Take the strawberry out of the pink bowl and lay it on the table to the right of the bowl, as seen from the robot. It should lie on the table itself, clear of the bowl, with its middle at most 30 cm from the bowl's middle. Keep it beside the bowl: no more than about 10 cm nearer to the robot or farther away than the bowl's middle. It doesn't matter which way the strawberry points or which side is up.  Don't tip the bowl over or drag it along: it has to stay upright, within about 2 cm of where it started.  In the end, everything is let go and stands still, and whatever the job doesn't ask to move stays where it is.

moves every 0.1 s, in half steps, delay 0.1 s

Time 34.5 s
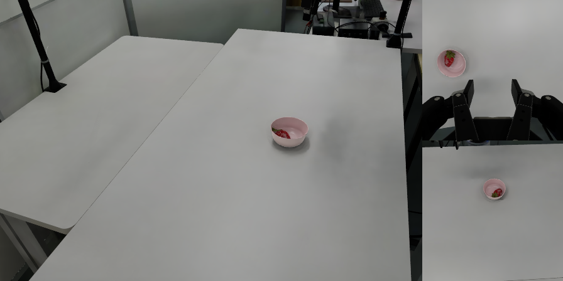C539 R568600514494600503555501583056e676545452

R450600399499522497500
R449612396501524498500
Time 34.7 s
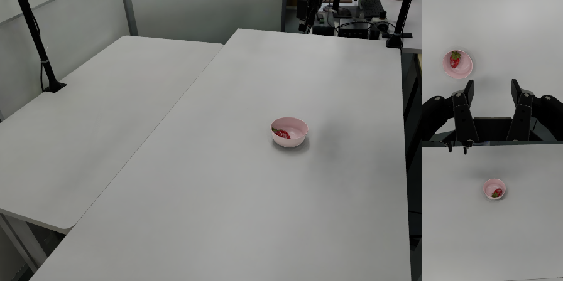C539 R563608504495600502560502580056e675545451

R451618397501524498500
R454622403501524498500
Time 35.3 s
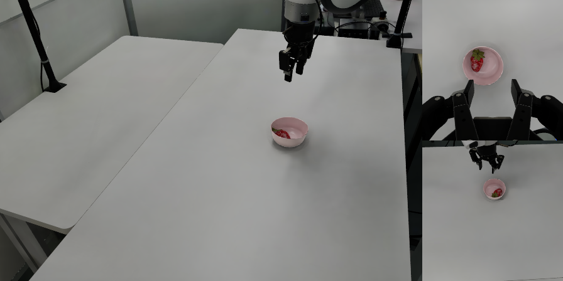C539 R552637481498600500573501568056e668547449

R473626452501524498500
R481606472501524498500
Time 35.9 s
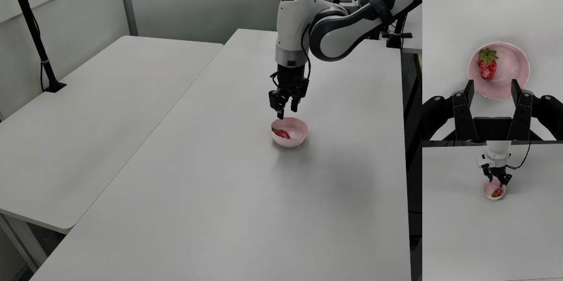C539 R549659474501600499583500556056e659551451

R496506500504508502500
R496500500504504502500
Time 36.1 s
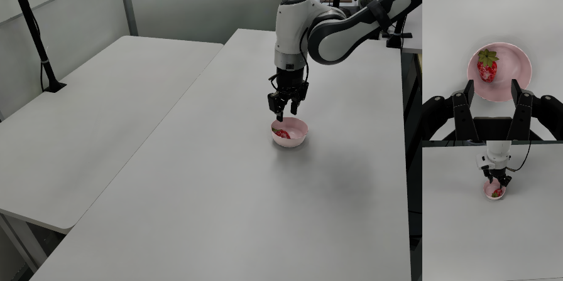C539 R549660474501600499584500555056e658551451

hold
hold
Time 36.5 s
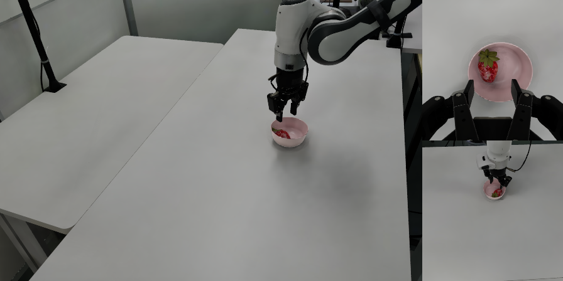C539 R549660473501600499584500554056e658551451

hold
hold
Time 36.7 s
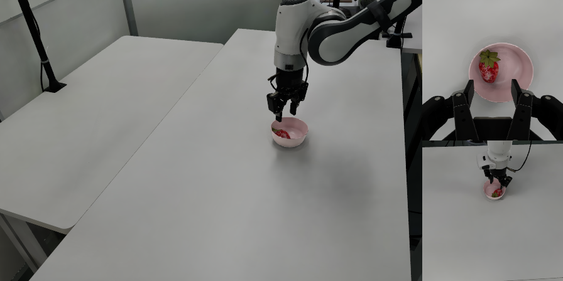C539 R548660473501600500584500554056e658551451

R503500504
R503498504
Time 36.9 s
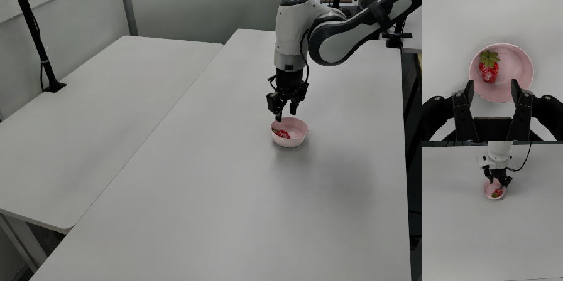C539 R548660473500600500585500553056e658551451

hold
hold
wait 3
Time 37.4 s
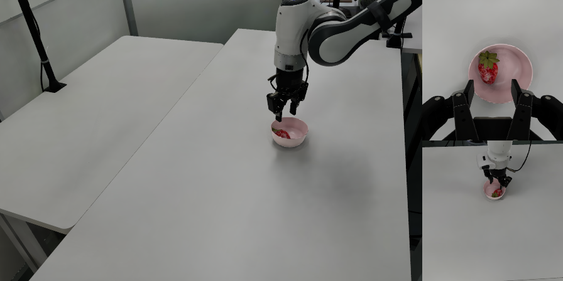C539 R548661474500600500585500553056e658551451

hold
R505516496
R506534492
R506550492
R506560494500502500500
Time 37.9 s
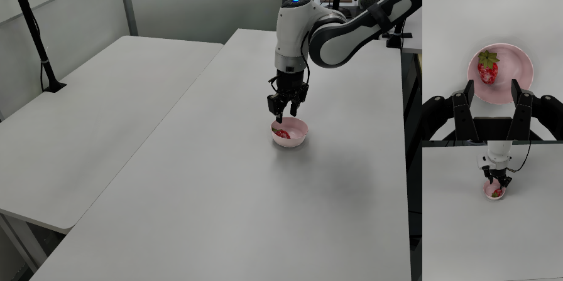C539 R549662473500600500585500553056e658551451

R499562497
R495564502
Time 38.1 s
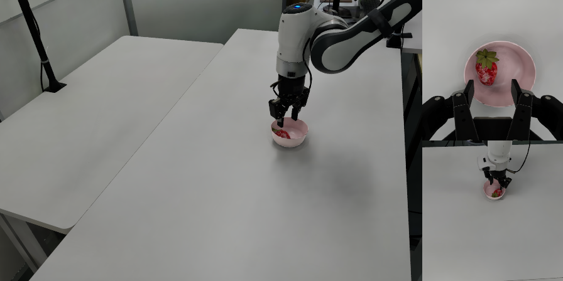C539 R550667473500600500585500553056e657551451

R495560504
R496558507
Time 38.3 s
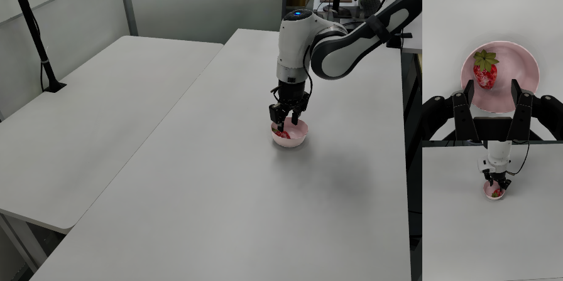C539 R550671473500600500585500553056e655552451

R500552509
R503548511
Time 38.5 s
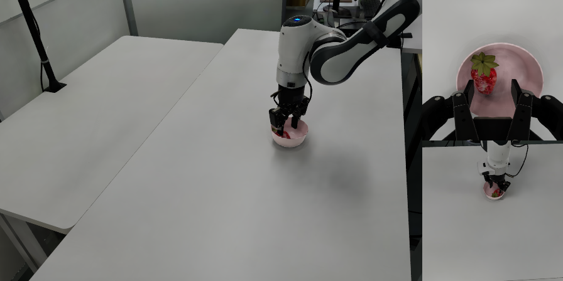C539 R551675473500600500585500553056e654553452

R504540509
R505534507
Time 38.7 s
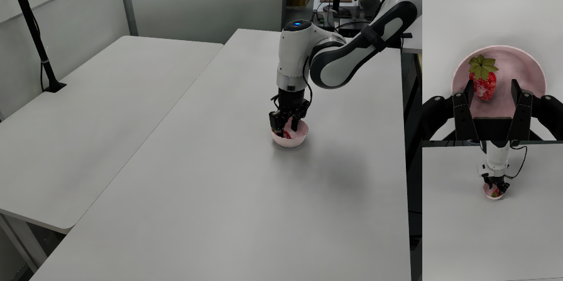C539 R551677474500600500585500553056e653553452

R506524506
R503512504
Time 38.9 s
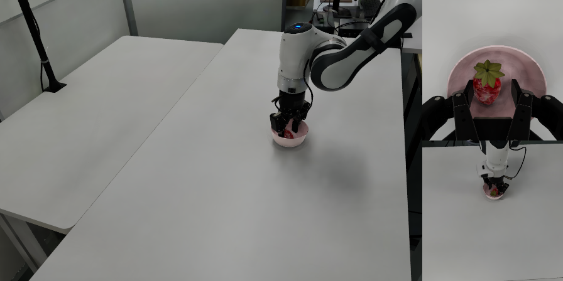C539 R552679474500600500585500553056e653553452

R499504502498500499460
R499502502500500500460
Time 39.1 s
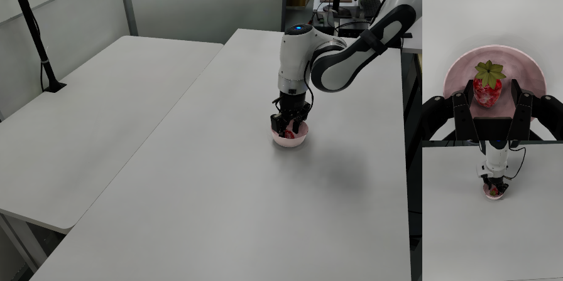C539 R552679474500600500585500553055e653553452

R499490502500500500460
R499478502500500500462
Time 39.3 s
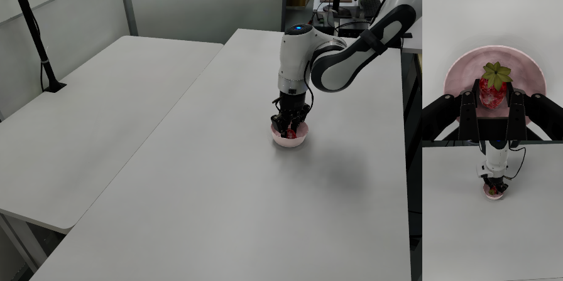C539 R552679474500600500585500553035e653553452

R499452502498500499465
R499428502498500499465
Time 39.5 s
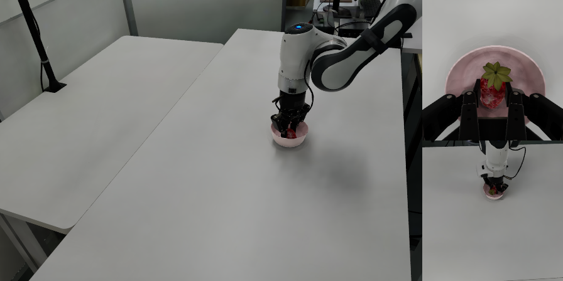C539 R551677474499600501585500553035e654553452

R504410505499500497465
R506400506
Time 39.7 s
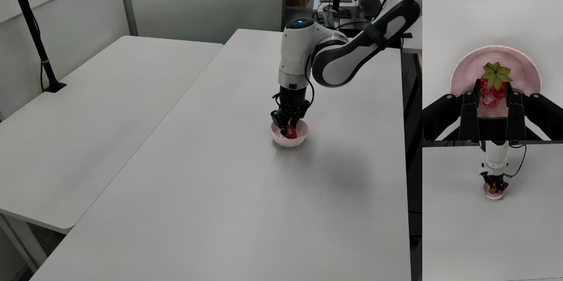C539 R551673474499600501585501552035e656552452

R511410513
R513426518
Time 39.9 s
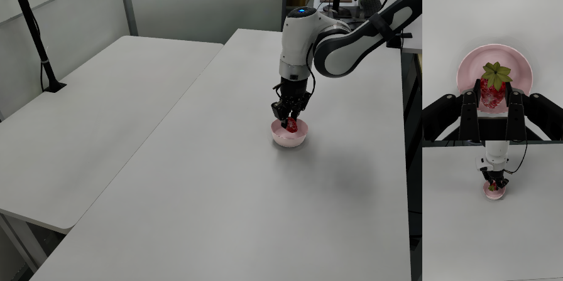C539 R552664475498600501585501552035e660550451

R510454515496498495490
R506478510496498495490
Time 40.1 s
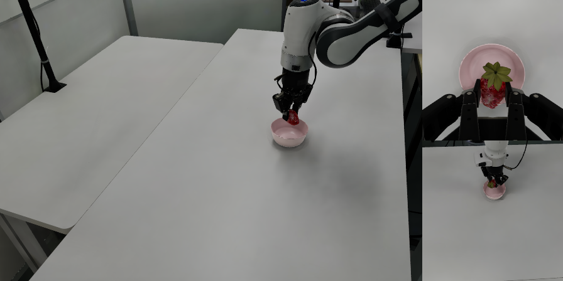C539 R553660476498600502586501552035e662549450

R503492504496498495490
R502498501496498495490
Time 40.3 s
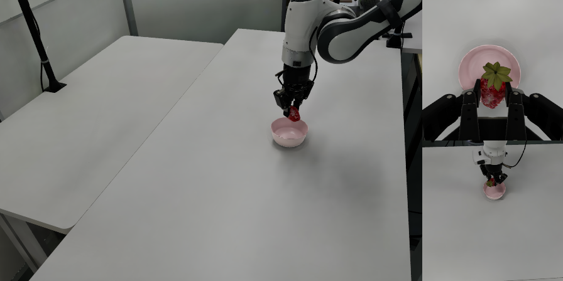C539 R553659477498600502586501552035e663549450

R502498501496496495490
R509496518496496495490
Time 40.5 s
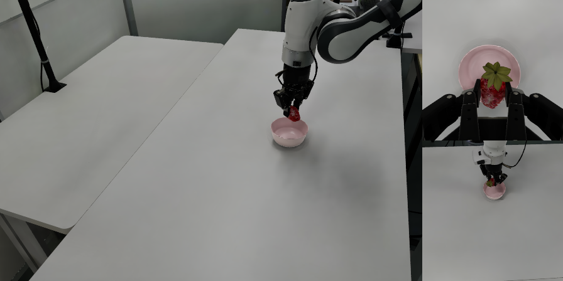C539 R553659477499600502586500552035e663549450

R515494535496498495490
R525494563
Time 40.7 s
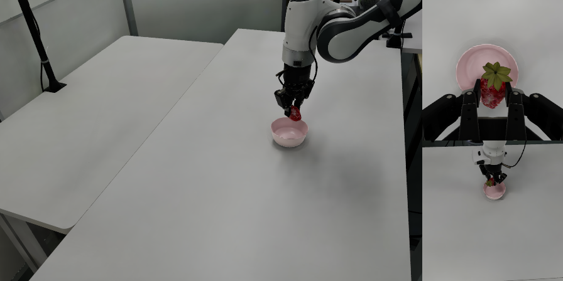C539 R554659479500600502585499553035e663549450

R536494582
R549502603
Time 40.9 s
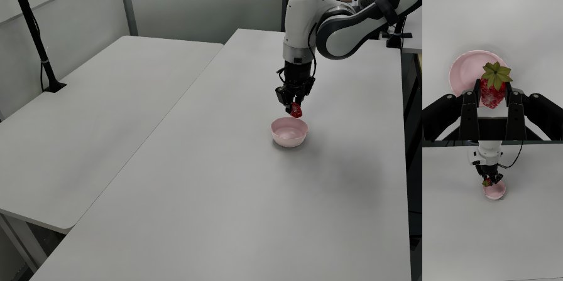C539 R556659483500600502585499553035e663549451

R559508615
R563534612
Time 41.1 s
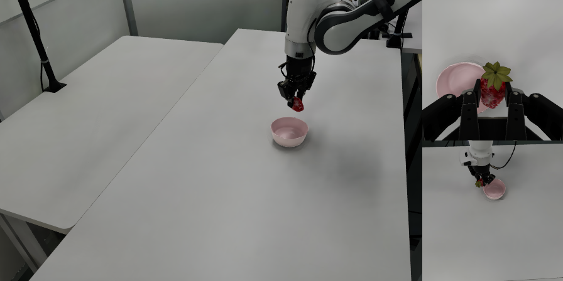C539 R559659492501600502585498552035e664549453

R562560605
R542582574495500504490
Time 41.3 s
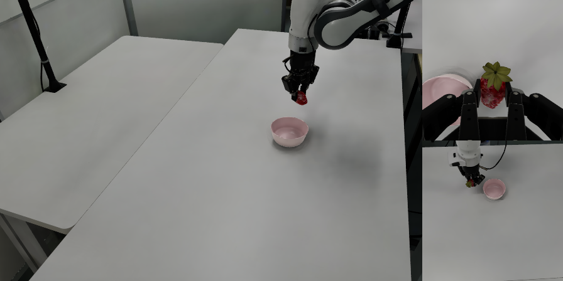C539 R566661504502600502585497552035e664549455

R524598549495500504490
R507594522495498504490
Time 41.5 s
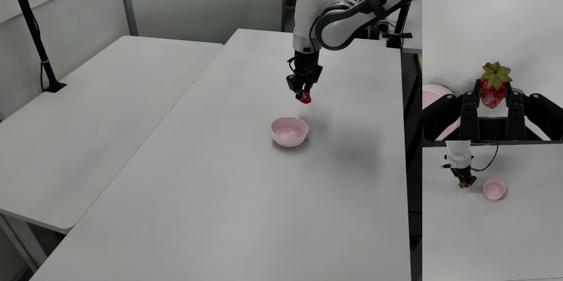C539 R569666509502600501585497552035e664549457

R494582506497498505490
R489560499497500505490
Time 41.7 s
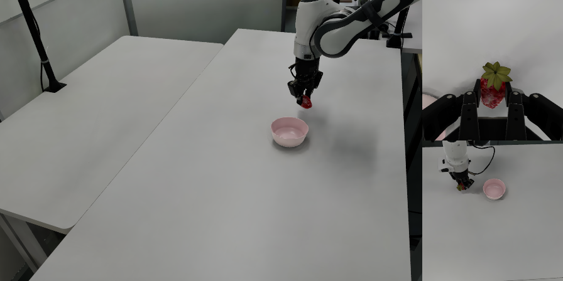C539 R571674511503600501585497553035e661551459

R489544499497500505490
R490530497497500505490
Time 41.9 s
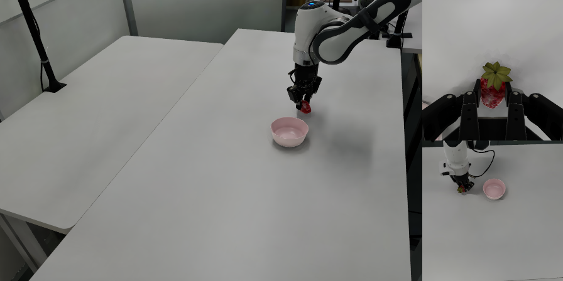C539 R571678511503600501585497553035e659552459

R490522497497500505490
R492514498497502505490
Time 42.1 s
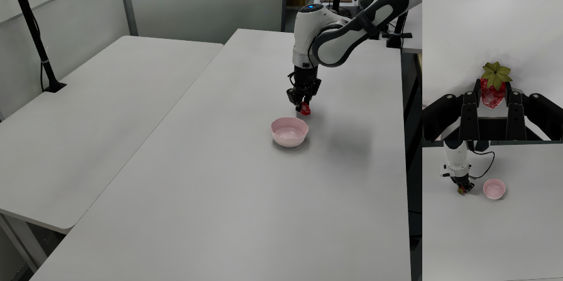C539 R571679511503600501585497553035e658552460

R492512498497502505490
R492510498497502505490
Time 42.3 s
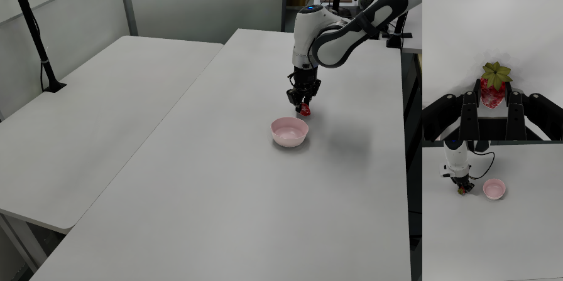C539 R571679511503600501585497553035e658552460

R492510498497502505490
R492510498497502505490
R494508499
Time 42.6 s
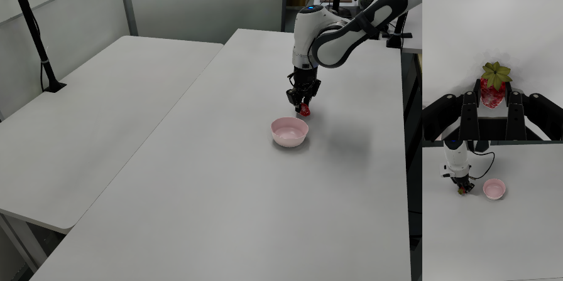C539 R570679511502600500585498553035e658553460

R496506498
hold
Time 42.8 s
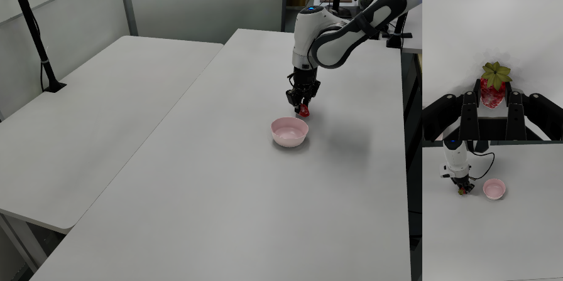C539 R570680511501600500585499552035e658553460

hold
hold
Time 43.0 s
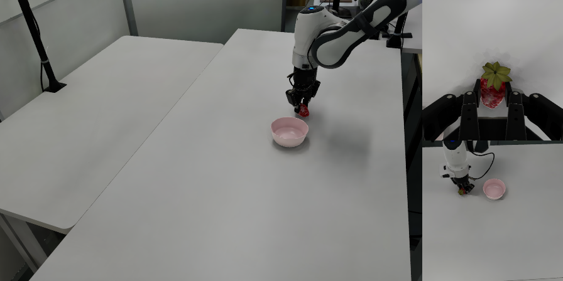C539 R570680511501600500585499552035e658553460

R501502498500500500517
R501502498500500500517
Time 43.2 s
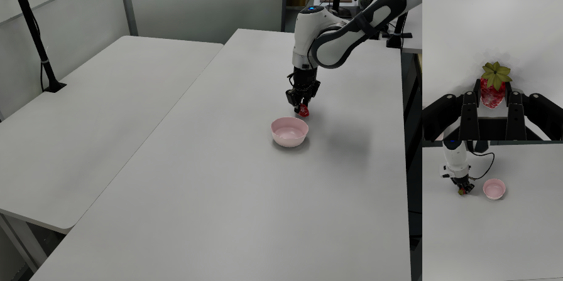C539 R570680511501600500585499552035e658553460

R501502498500500500517
R501502498500500500511
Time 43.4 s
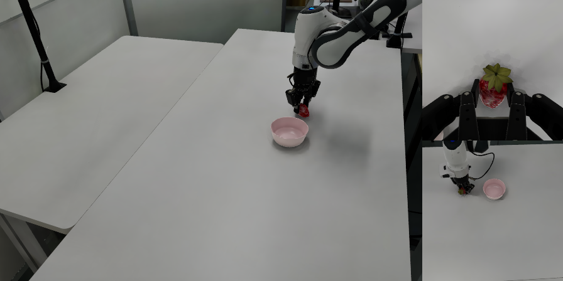C539 R570680511501600500585500552046e658553460

hold
R499496502
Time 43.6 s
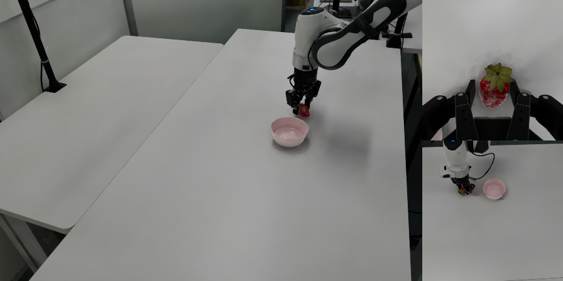C539 R570681511501600500585499552052e657553460

R499496502
R499496502
R497496501
R497496501
R497496501
R497480501500500500538
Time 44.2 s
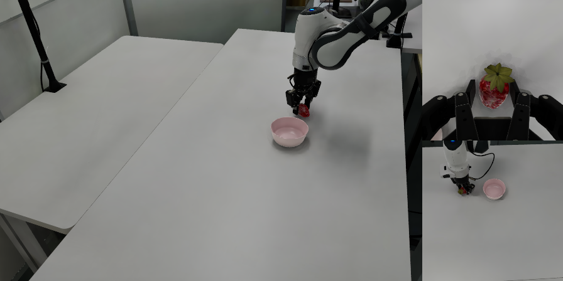C539 R570681511501600500585500552052e657553460

R499466502500500500538
R500430500500500500537
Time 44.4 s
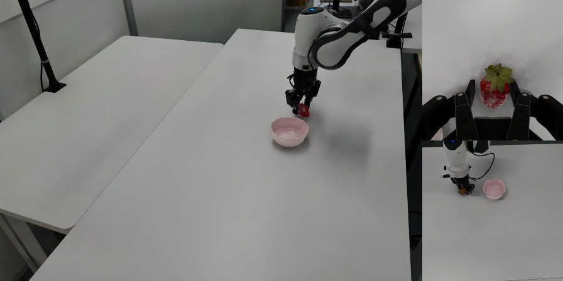C539 R569680511500600500585500552066e658553460

R504398497500500500523
R509372496499500497510
